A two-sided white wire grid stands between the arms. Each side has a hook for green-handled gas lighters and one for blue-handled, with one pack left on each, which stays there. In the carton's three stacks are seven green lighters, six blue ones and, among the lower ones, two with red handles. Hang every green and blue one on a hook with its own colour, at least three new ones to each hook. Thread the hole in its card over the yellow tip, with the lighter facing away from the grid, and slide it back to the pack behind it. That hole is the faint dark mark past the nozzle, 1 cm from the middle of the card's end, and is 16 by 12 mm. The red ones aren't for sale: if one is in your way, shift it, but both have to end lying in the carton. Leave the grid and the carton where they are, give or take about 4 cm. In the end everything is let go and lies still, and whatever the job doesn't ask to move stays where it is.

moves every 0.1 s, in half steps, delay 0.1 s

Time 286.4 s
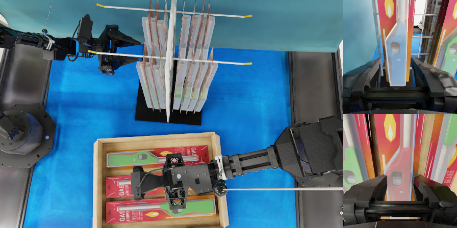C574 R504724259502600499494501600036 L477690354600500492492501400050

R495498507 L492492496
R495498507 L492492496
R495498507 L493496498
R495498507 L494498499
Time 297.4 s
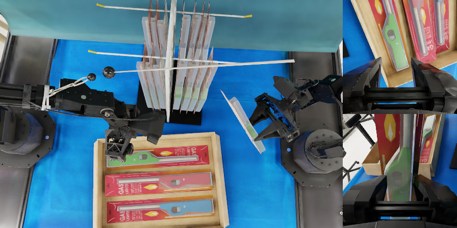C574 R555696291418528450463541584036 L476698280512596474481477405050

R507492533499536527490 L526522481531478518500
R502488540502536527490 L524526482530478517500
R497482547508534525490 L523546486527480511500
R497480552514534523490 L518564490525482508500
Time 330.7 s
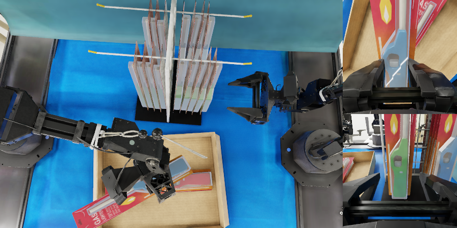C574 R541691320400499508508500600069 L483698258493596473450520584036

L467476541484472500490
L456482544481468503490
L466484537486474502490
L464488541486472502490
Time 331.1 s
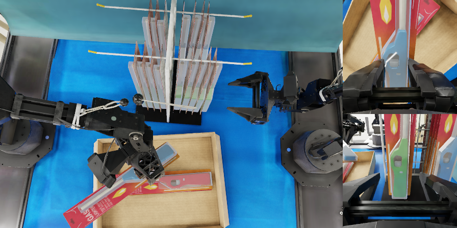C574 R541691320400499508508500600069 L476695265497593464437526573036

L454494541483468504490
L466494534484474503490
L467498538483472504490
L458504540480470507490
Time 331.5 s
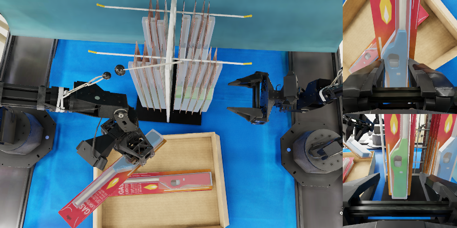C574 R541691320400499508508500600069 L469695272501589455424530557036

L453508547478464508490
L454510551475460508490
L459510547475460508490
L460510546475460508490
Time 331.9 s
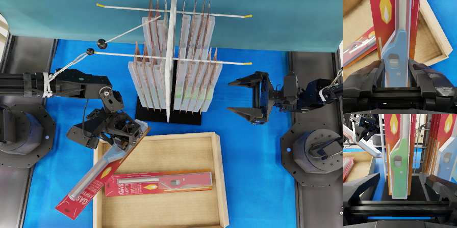C574 R541691320400499508508500600069 L460697281508583444412532535036

L465508545475462505490
L469508547475462505490
L474508550475460505490
L478506555475460505490
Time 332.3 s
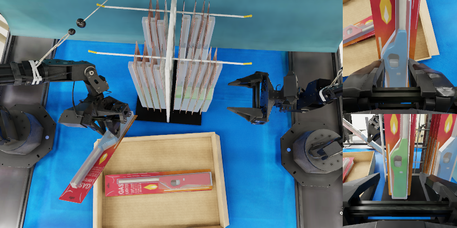C574 R541691320400499508508500600069 L456698288518576437406532513036

L481502558476458502490
L483500561477458501490
L484500565477458501490
L486498567477460498490
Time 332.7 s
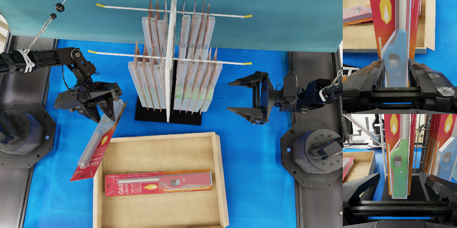C574 R541691320400499508508500600069 L453698299533568435406531485036

L484500568477460498490
L484502571477458498490
L482500572476458496490
L482500572475460495490
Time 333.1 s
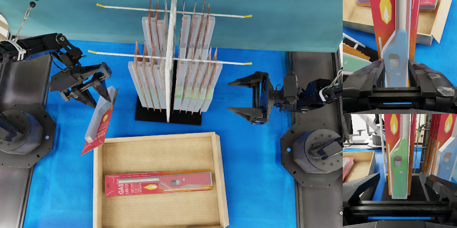C574 R541691320400499508508500600069 L451697312551561439414531459036

L481500571476460494490
L479500572476460494490
L481498571477460491490
L480498569475460489490
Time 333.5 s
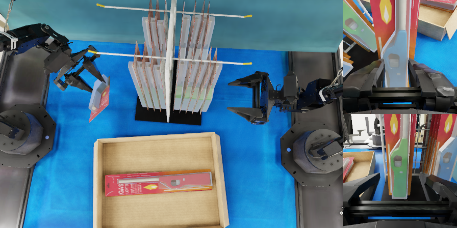C574 R541691320400499508508500600069 L448696325567552447428528437036

L480498566476460486490
L480496566476460486490
L485494563477462485490
L485494560476462484490
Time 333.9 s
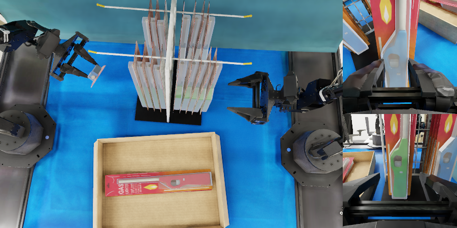C574 R541691320400499508508500600069 L444695338582541459447524418036

L490488553475464482490
L491484549475464479490
L498480541474468478490
L501478538474470478490
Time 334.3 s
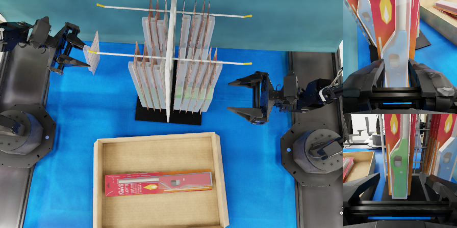C574 R541691320400499508508500600069 L443691349593526476470517406036

L506476532474472478490
L507474528476474478490
L514476523478478480490
L518478519479480481490
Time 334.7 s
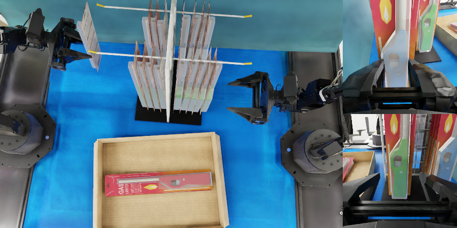C574 R541691320400499508508500600069 L444686354598514487485510402036

L521490509484488490490
L523500499489496496490
L520508499493498501490
L519510497
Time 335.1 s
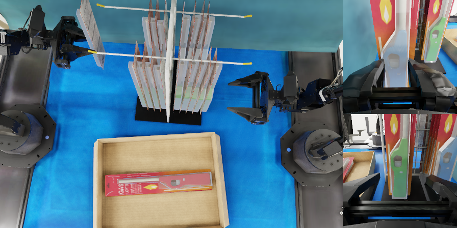C574 R541691320400499508508500600069 L447684356599508493492505400036

L519510497
L519510497494500502490
L513510500
L507508499
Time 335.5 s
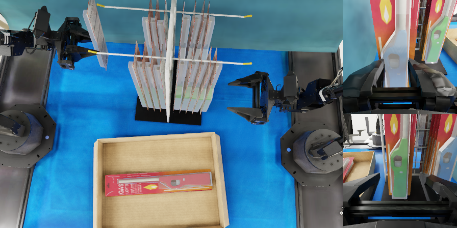C574 R541691320400499508508500600069 L450685356599510493493504400036

L504504502
L503504500
L503504500
L503504500
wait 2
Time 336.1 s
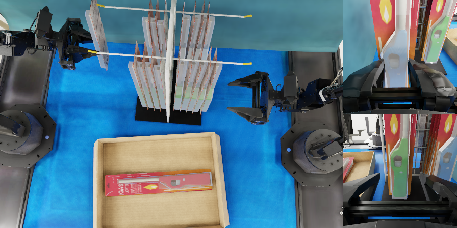C574 R541691320400499508508500600069 L450686356599510493493502400036

hold
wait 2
L510502502502500499490
L518504503503502497490
L520506502
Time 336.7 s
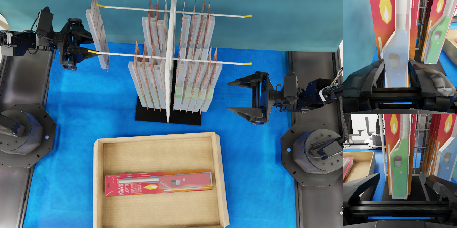C574 R541691320400499508508500600069 L452686356599509493492501400036

L515508503504500502490
L513508503
L514510501504500505490
L511508504
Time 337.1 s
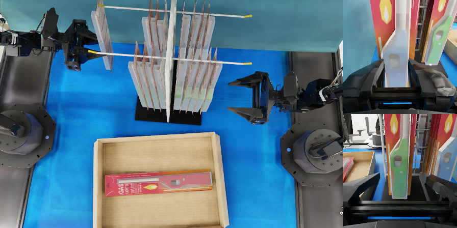C574 R541691320400499508508500600069 L454687356599510492492501400036

L513504503
L515500503
L515500503
L514502501
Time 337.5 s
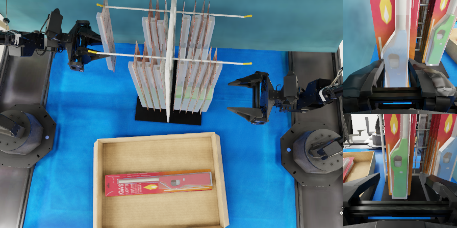C574 R541691320400499508508500600069 L456688355599511492492501400036

L508500504
L504500505
hold
L501500504
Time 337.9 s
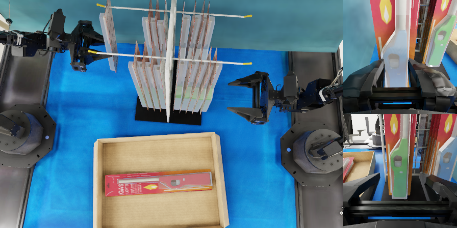C574 R541691320400499508508500600069 L458688355599511492492501400036

hold
hold
hold
hold
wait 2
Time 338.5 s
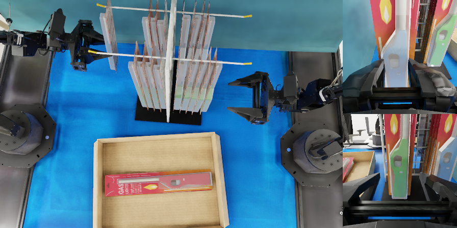C574 R541691320400499508508500600069 L458688356599511492492503400036

L530498496500500497490
L559500495499500493490
L563502491498502494490
L568504490498500491490
L573504497498498488490
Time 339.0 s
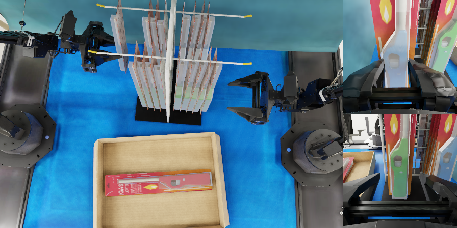C574 R541691320400499508508500600069 L467688354599508491491503400036

L557502497498498488490
L559502495498500488490
L564500499498500486490
L553500498498500488490
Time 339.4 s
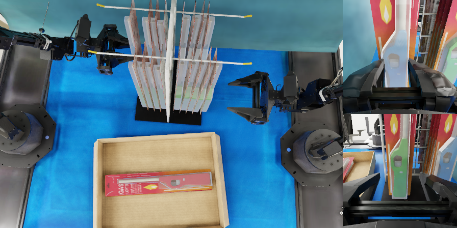C574 R541691320400499508508500600069 L478689354600501492492502400036

L535496495499500493490
L513494500
L503496503
L501498502502500499515
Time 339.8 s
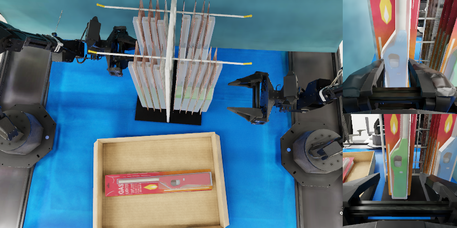C574 R541691320400499508508500600069 L484689353600497492492502400036

L498498501500500500515
L497496500500500500513
L498496501
hold
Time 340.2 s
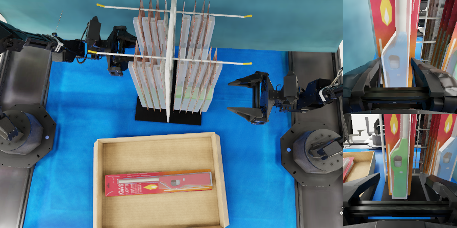C574 R541691320400499508508500600069 L484689353600497492492502400049

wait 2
L477496501
L456496503
L439498504500500500521
L437498506500500500521
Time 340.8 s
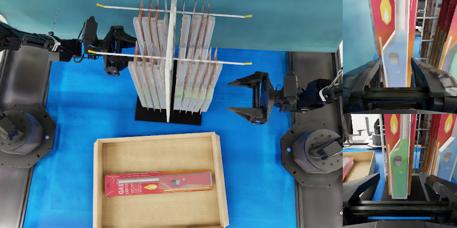C574 R541691320400499508508500600069 L480689354600497492492502400054

L444498502502500499512
L455498499
L469498497
L472500497
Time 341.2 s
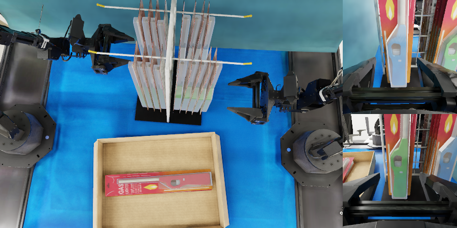C574 R541691320400499508508500600069 L471689355600497492492503400070

L476500496
L475500498
L477500498
L477500498
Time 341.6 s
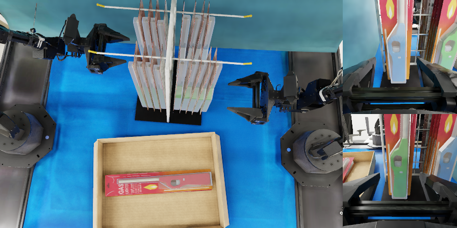C574 R541691320400499508508500600069 L468689355600497492492503400070

L479500497
L482500497
L487500497
L491502495
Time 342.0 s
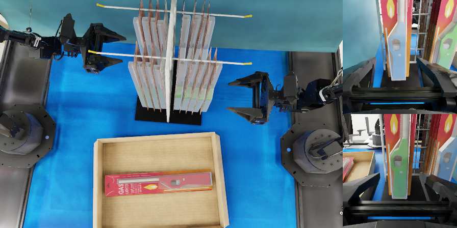C574 R541691320400499508508500600069 L465689355600497492492503400070

L493500495
L493502495
L495500497
L495502497
L496500498
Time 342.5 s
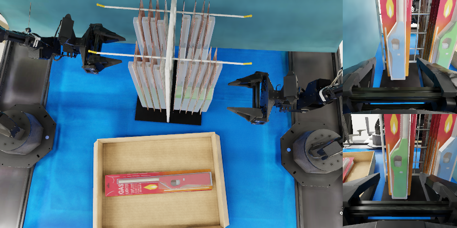C574 R541691320400499508508500600069 L465689355600497492492503400070

hold
hold
hold
hold
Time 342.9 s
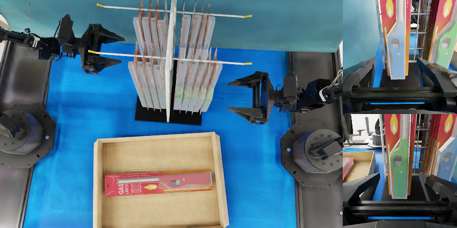C574 R541691320400499508508500600069 L465689355600497492492503400070

hold
hold
hold
hold
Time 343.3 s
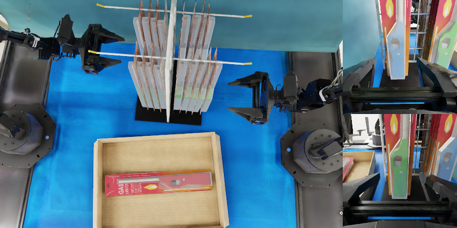C574 R541691320400499508508500600069 L465689355600497492492503400070

hold
hold
hold
hold
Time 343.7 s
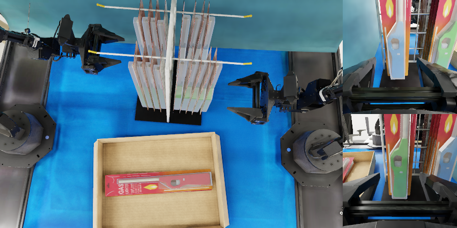C574 R541691320400499508508500600069 L464689355600497492492503400070

hold
hold
hold
hold
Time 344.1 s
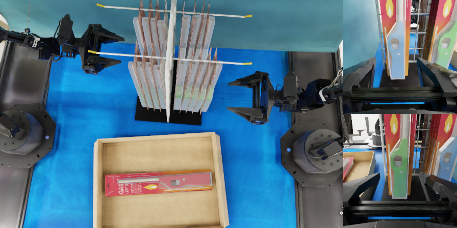C574 R541691320400499508508500600069 L464689355600497492492503400070

done
